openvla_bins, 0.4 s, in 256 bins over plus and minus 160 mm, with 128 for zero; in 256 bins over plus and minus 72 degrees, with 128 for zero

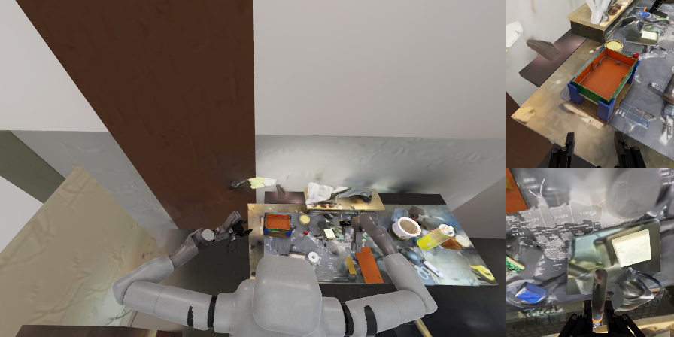R 533 333 1176, -4 32 95, -98 -18 2, 15. L -29 319 1096, 75 -2 66, 51 65 -56, 49. Camera 1197, -1 -65 -76

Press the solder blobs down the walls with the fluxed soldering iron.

135 147 151 128 126 108 0 128 128 128 128 128 128 181
